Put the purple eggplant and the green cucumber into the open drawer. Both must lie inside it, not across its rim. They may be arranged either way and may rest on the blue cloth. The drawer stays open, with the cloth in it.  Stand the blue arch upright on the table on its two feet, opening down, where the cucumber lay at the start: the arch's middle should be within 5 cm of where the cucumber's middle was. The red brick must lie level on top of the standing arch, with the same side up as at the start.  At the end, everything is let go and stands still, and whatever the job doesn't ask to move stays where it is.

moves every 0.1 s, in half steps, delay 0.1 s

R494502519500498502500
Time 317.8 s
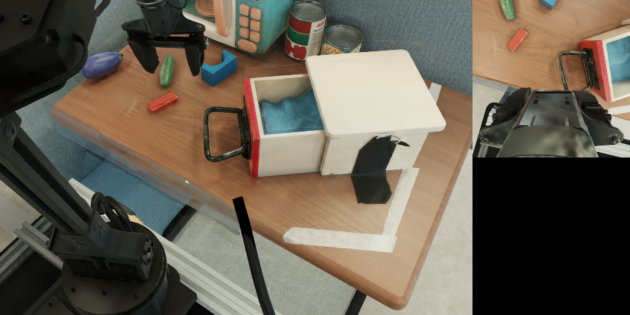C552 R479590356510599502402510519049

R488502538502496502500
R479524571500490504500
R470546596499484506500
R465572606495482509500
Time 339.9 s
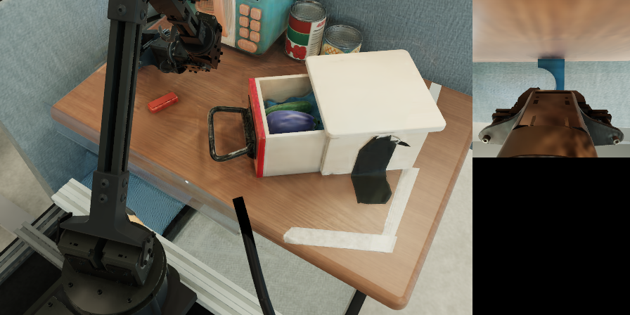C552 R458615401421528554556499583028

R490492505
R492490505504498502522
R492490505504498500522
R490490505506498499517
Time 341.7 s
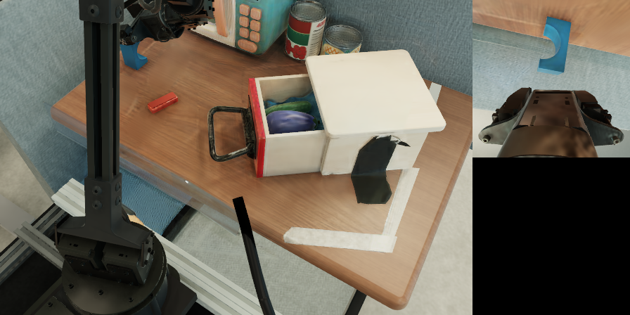C552 R455602400424553538531477592048

R500480504519466434500
R498490504517466434500
R498494504519466434500
R496500504519466436500
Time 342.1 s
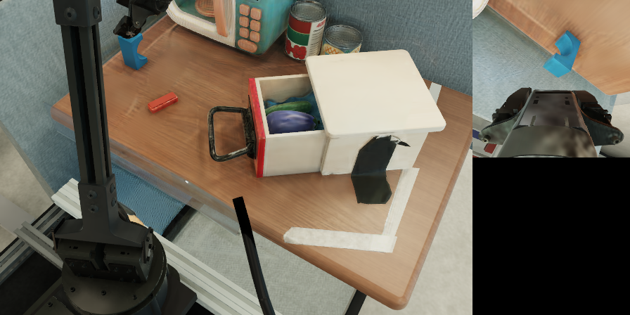C552 R455601400448581527489462592048

R496504504519464436500
R496506502517464436500
R494508501517464436500
R492510503517464436500
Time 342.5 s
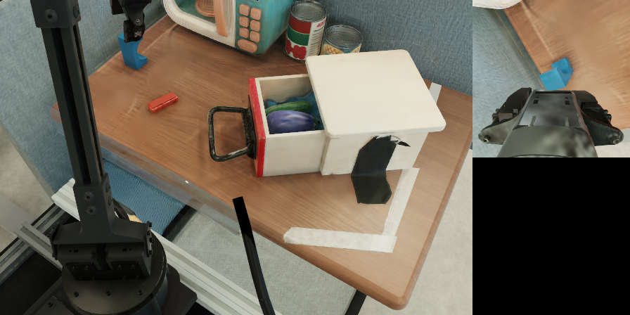C552 R454604400489595528443471577048

R492510503517462438500
R492514499516464440500
R492516497512466442500
R490514499510474459500
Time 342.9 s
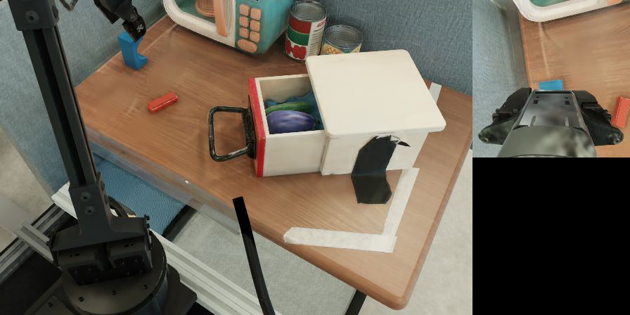C552 R453606400521589539419494558048

R492512499507482475500
R498510498503492488500
R498508500
R500506500
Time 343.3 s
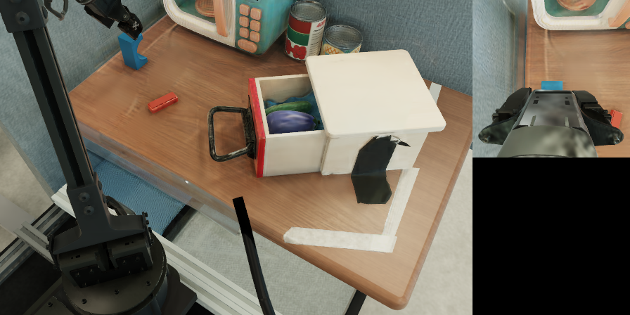C552 R452606399526587543416499553048

R502506500
R502506500
R502506500
R500504500
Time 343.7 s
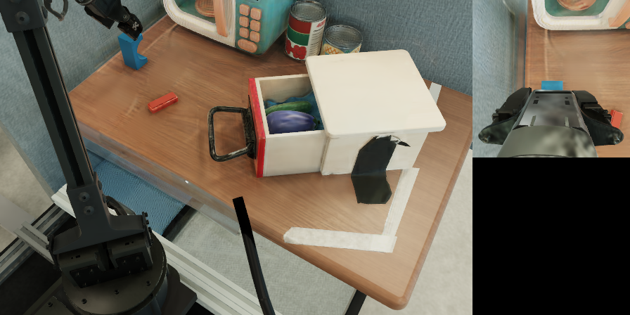C552 R453607399526587543416499554048

hold
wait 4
R508506503500502500500
R519514504498506500500
R518532502498506500500
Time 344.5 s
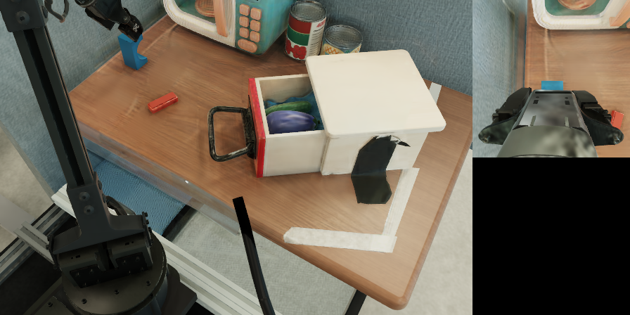C552 R453608399526587542415500553048

R510548501
R510542499
R512528499
R510510501500502498460
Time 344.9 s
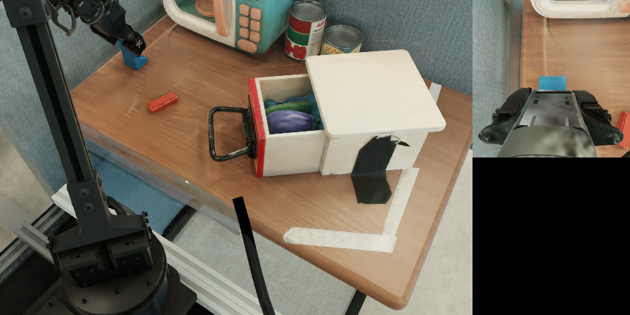C552 R452615399526587542416499554048

R510506501500504498460
R510502501500504500467
R510500501500502500472
R508500501498502500472
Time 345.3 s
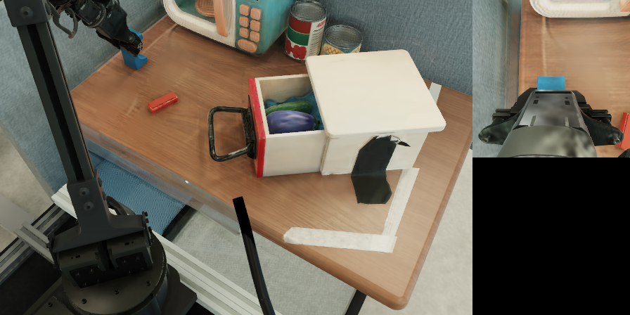C552 R453616400527586542416500554029

R508502501498502500472
R508502501
R506500501
R506502499
R504500500
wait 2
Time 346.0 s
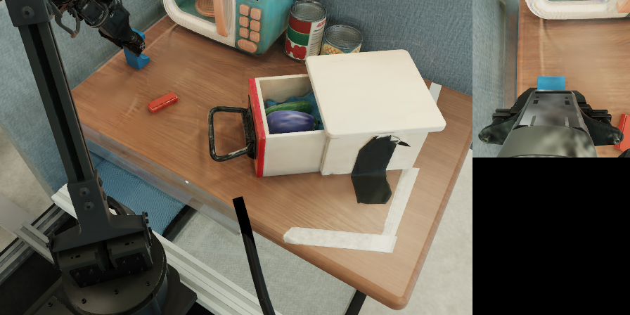C552 R454616400527586542416500555029

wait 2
R494488501497492494490
R490476501493484489490
R496466500483468476490
R500460500478456466490
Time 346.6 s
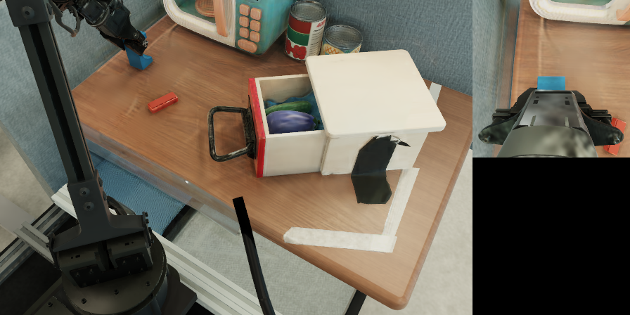C552 R456615399532587538410515542029

R502468498472454463490
R500478496467450459490
R498480498468448461490
R500482496466448461490
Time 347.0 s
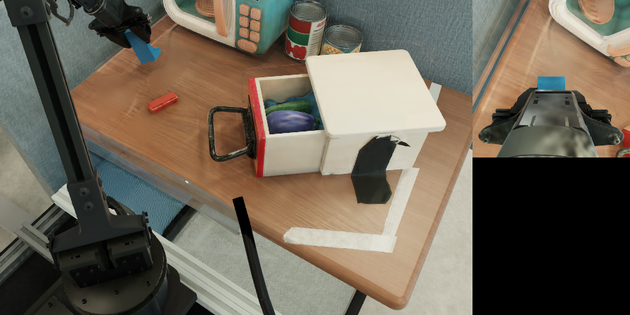C552 R458611397543585530411545501029

R501490494464450462490
R501492494464450462490
R503496494460452462490
R503500494458454462490
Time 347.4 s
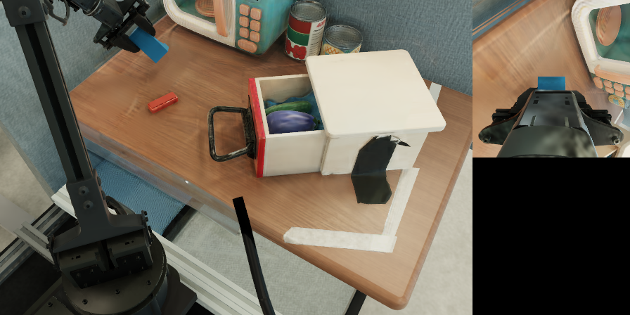C552 R462611394557579523434560455029

R505504493458454462490
R505508489454454463490
R505510489452456463490
R503512492452456463490
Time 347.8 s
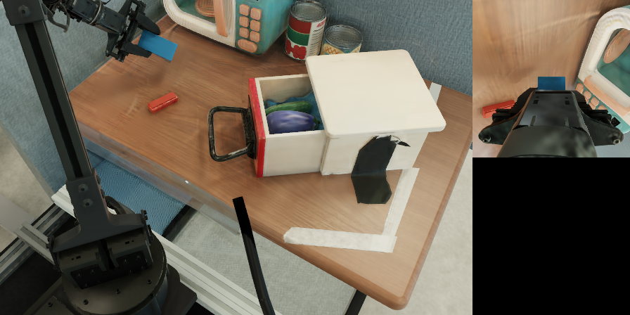C552 R466612392571568518476547415029

R503516492450458463490
R503518492448460463490
R499524494450464465490
R498528496454468469490
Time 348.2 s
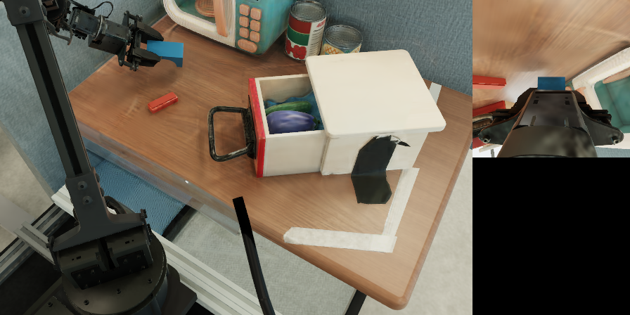C552 R469616391581556516511513401029

R494528499467478477490
R494528499480486486490
R490520501493490493490
R488510503
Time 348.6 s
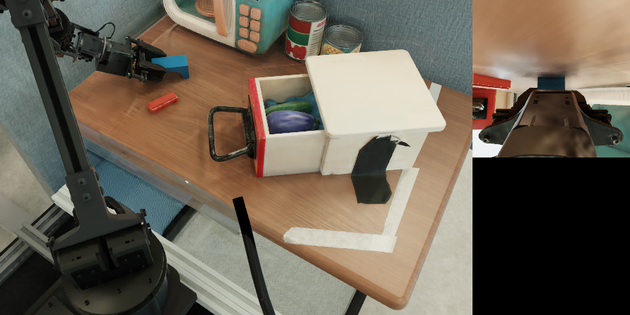C552 R469620390585550516519498402029

R490506503
R490504501
R490504501502498502521
R490504501500498502521
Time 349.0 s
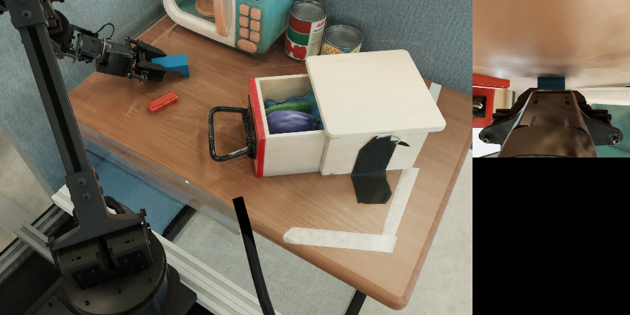C552 R469620390585550516519498402032

R490504501500498500517
R490498503
R490498501
R492498503
